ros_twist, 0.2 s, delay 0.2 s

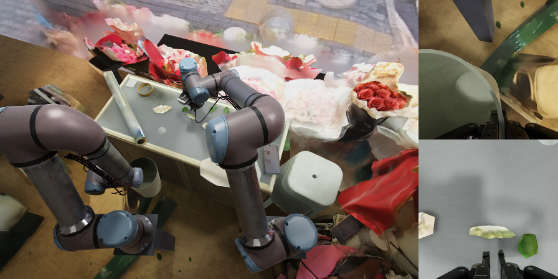R 628 96 38, 0 0 -100, 49 87 1, 12. L 286 444 -103, 0 -7 -100, -19 98 -7, 5. Camera -81 -23 1033, 46 3 -89, 2 -100 -2

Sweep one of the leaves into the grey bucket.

right_twist: {linear: {x: 0.000, y: -0.001, z: -0.016}, angular: {x: 0.00, y: 0.00, z: 0.00}}
right_gripper: {position: 0.012}
left_twist: {linear: {x: 0.006, y: -0.121, z: 0.020}, angular: {x: 0.00, y: 0.00, z: 0.00}}
left_gripper: {position: 0.001}
